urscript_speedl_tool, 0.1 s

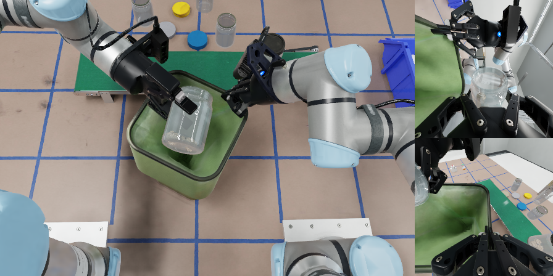R 65 652 374, -55 79 28, 45 0 89, 6. L -17 538 260, 77 13 -62, 11 -99 -7, 76. Camera 926, 2 93 38, 100 -3 0

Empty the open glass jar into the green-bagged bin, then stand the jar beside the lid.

speedl(in_tool([0.000, 0.000, 0.000, 0.00, 0.00, 0.00]), a=5) # right
rq_move(255) # right
speedl(in_tool([0.000, 0.000, 0.000, 0.00, 0.00, -1.75]), a=5) # left
rq_move(153) # left
